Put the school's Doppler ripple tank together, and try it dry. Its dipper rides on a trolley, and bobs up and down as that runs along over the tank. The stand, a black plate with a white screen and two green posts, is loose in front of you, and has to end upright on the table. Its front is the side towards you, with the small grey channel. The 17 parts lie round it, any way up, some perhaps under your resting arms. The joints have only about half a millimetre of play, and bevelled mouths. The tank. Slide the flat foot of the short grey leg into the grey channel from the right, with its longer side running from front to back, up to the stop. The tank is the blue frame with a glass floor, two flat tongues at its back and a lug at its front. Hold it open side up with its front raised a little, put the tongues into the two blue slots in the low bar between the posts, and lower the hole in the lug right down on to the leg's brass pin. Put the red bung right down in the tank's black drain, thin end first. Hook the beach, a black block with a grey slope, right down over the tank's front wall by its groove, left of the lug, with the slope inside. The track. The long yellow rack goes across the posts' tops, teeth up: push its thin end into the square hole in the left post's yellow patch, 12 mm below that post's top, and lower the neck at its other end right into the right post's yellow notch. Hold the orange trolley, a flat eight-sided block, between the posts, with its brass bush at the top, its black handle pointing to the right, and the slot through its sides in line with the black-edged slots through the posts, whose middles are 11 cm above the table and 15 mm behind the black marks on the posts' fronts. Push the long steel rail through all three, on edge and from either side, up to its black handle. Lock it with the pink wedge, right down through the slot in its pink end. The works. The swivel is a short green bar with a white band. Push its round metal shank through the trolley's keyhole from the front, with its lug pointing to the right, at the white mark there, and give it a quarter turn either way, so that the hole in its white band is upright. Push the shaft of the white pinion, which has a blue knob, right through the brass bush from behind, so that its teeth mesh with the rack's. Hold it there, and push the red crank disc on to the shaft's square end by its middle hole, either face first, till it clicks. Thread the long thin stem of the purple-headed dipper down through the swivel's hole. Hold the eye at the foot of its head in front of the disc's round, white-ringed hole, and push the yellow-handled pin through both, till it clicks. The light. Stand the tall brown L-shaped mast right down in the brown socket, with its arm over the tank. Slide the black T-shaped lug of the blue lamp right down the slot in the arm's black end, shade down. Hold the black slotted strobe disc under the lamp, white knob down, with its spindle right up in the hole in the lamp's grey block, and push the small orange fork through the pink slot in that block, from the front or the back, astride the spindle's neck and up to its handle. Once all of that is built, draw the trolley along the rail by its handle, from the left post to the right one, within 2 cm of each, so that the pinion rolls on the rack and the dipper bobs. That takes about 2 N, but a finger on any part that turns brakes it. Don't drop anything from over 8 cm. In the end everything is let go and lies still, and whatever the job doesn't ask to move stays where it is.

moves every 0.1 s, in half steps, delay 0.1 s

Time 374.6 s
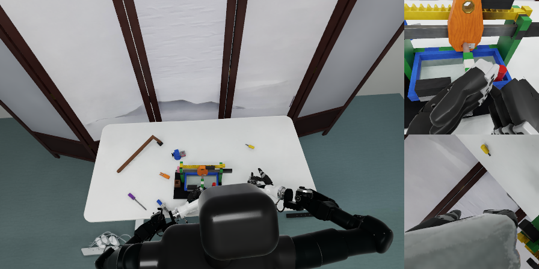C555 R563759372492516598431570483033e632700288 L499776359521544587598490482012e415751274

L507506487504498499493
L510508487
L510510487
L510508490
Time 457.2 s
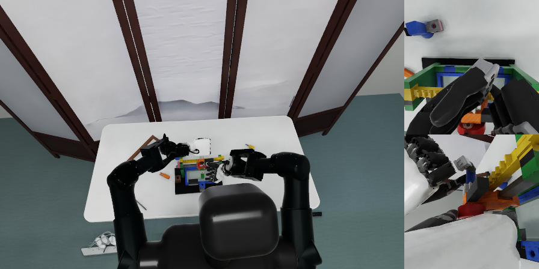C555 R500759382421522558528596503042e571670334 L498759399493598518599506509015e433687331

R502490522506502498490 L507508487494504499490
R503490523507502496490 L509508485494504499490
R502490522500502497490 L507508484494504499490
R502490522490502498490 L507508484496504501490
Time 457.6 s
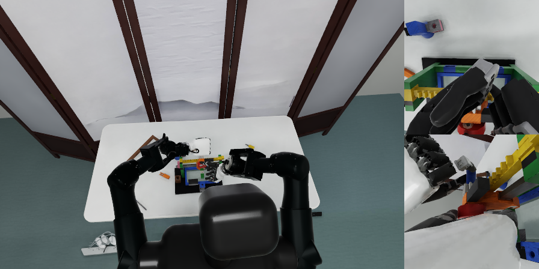C555 R500759382421523557529596502042e570670334 L497759399493598517599506509015e433687331

R502490522502494499490 L509508485496504501490
R504490520516488500490 L510508484497506500490
R504490517523496502490 L510508484497506500490
R504490517524506504490 L510508484494504499490
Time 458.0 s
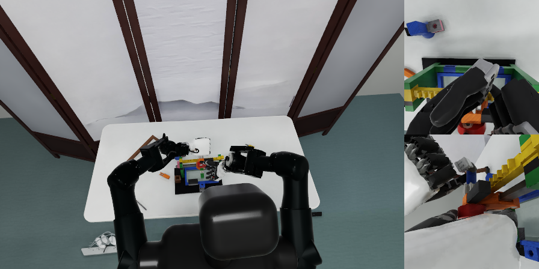C555 R500759383418523553530595504042e570670334 L497759399493598517599506509015e433687331

R503490516517516502490 L509508482494504499490
R503490516508522501490 L509508482496504501490
R503490516497516500490 L509510482496504501490
R501490514489510499490 L507510484496504501490
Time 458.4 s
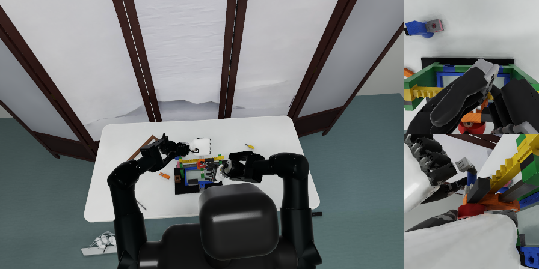C555 R500759383424520562529595506042e570671334 L498759399493598516599506509015e433687331

R500490516496498498490 L506510485
R500490516507486499490e495492497 L507508487
R501490514508490501490e495492497 L507506487
R501490514507498499490 L507506487
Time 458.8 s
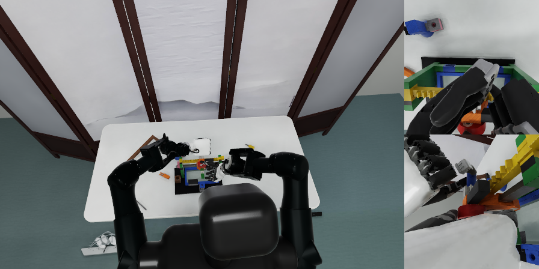C555 R500759383422522558529596503042e570670334 L498760398493598516599506509015e434687331

R500490516507502499490 L507508487
R500490516507502499490 L507508487
R501490514 L507506487
R501490514 L507506487
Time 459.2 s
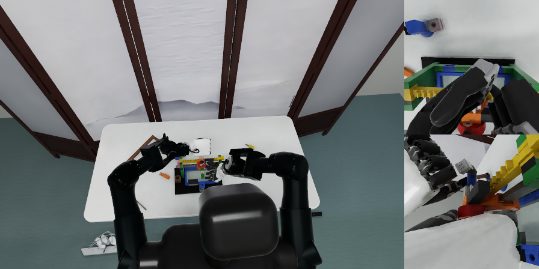C555 R500759383422522558529596503042e569670334 L498760398493598516599506509015e434687331

R501490514 L507508487
R501490514 L507508487
R501490514 L507506487
R501490514 L507506487
R501490514 L507508487
R501490514 L507508487
R501490514 L507506487
R502492512504500499515 L505506491
R501494507503500500515 L503504495
R499496506501500502510 L502502499497500500490
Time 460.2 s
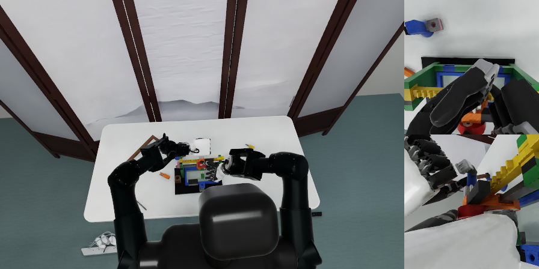C555 R500759383422521558529596504043e569670334 L498760398493598516599506509015e434687331

R500502497 L498500504
R500504497 L498500504
R500504497 L500500503
R500504497
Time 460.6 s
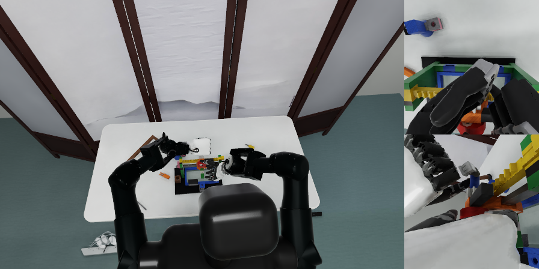C555 R500758384421520558528596504046e570670333 L497760399493599515599506508015e434688331

R502504496
R502504496
R500504497
R500504497
R500504497
R500504497
R500504497
R500504497
R500504497
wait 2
L500498500500500500531
L500498500500500500531
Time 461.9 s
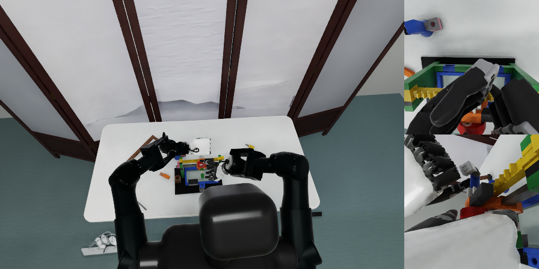C555 R500758384421520558528596505046e570670334 L498760399493599514599506509016e434688331

L500500500500500500519
L498500501500500500505
hold
hold
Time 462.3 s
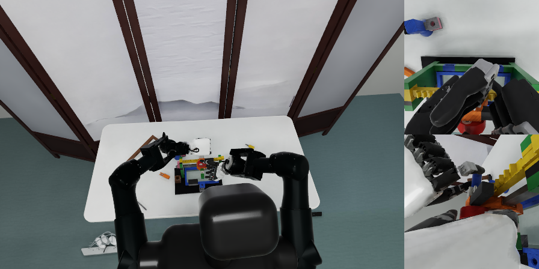C555 R500758384421520559528596505046e570670334 L498760398493599514599506508034e434688331

hold
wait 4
R500500500 L503478497
R500498500 L503456495
L492444491501498502500
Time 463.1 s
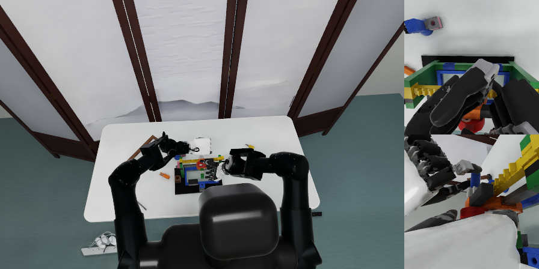C555 R500758384421520558528596504046e570670333 L498757398493599514599506508034e434686331

L481444487500494500500
R520492486 L454456475500486497500
R541488471 L428470466500482497500
R561484473505498496500 L405488459499478498500
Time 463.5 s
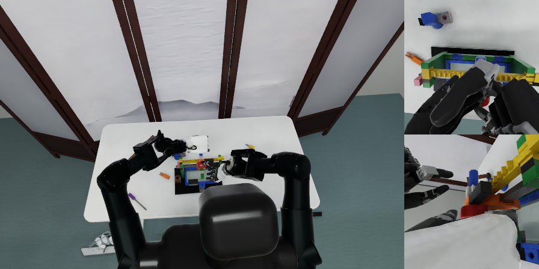C555 R503758381421521558529596504046e572668333 L493748393493599513599505514035e426679326

R568482478509494492500 L396498458497476497500
R584486499518486478500 L394514455497474497500
R600490519525480464500 L395524457497474497500
R600496534524478460500 L398530454497476497500
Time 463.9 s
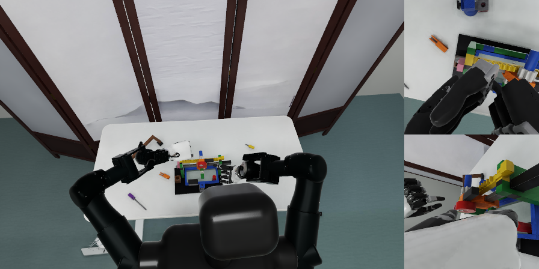C555 R519757379420527553541590516046e579662329 L473749384493599510595503530035e411676315

R597504543523478458500 L398534454497474497500
R591516555521478460500 L400536453496474495500
R584526558518478459500 L401536454496476495500
R576538562514480457500 L401536454496476495500
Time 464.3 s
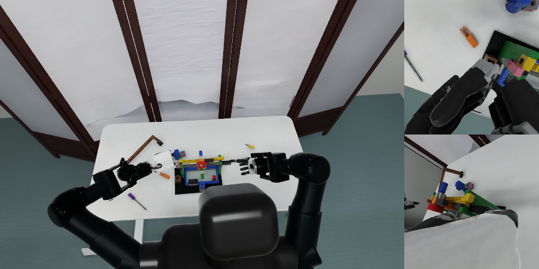C555 R540760388422544545561569539046e578660327 L453756375494600507589502546035e399678302

R570548564511480457500 L400536453496474495500
R566552565511478457500 L402538453497474497500
R564556566511480457500 L405542453497474497500
R563556568515478455500 L408552454496474495500
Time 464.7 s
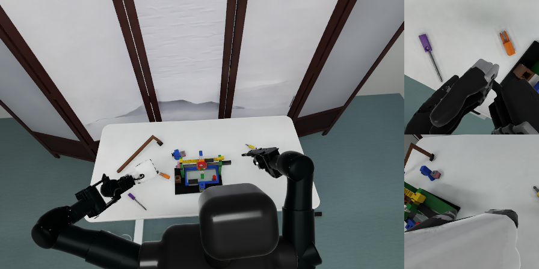C555 R557768403433563540572542555046e571668332 L434764366496600505580500560035e392681289

R563556568515476452500e480582529 L411560454495474497500
R556550565516476450500e486586524 L415568459496474498500
R560546564519478451500 L420574459496476498500
R535544543513484466500 L446564469496484498500
